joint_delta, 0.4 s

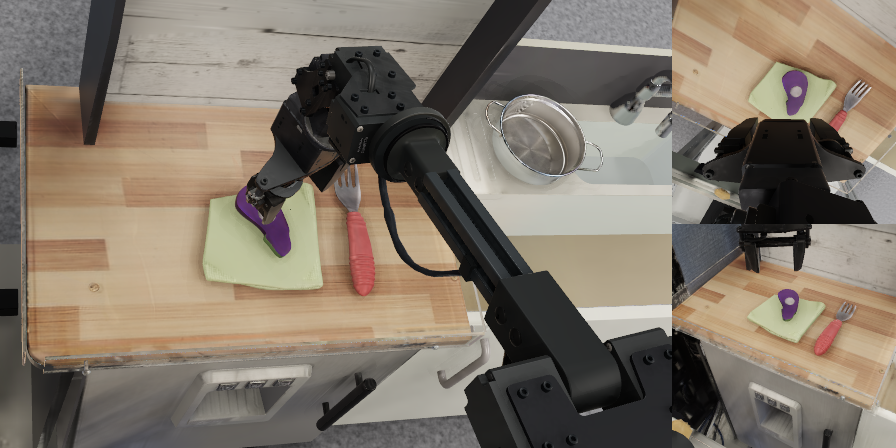R joints 10 8 15 2 66 -23, 308 54 114, 1 1 -100, 51 -86 -1, 53. Camera -14 258 717, 41 -33 -85, -13 -94 31

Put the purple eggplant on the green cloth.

R503493501494502507501
